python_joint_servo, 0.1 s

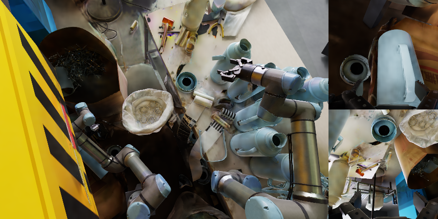R joints 72 -97 98 -128 -57 -36, 612 -218 1015, 65 37 -67, -49 87 0, 87. L joints -55 -229 79 -158 111 -17, 465 590 334, -69 -3 -73, -53 71 47, 88. Camera 267 214 1782, 23 -13 -96, -19 -98 9
right.servo_j([1.254, -1.700, 1.715, -2.239, -0.992, -0.621])
right.gripper.move(0.087)
left.servo_j([-0.954, -4.005, 1.371, -2.754, 1.940, -0.305])
left.gripper.move(0.088)

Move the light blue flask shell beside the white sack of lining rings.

left.servo_j([-0.853, -3.928, 1.172, -2.893, 1.914, -0.350])
